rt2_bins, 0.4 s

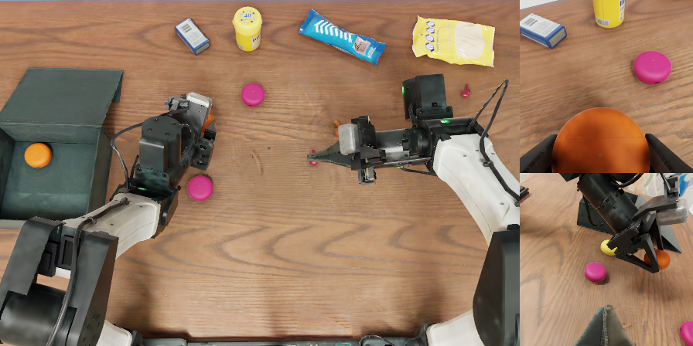R 308 -64 186, 1 96 -29, 97 6 23, 0. L 416 135 91, 82 -27 -51, -34 -94 -6, 49. Camera 31 31 906, 33 -1 -94, -1 -100 1

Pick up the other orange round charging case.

0 128 128 128 128 128 128 255 106 89 137 120 89 44 149
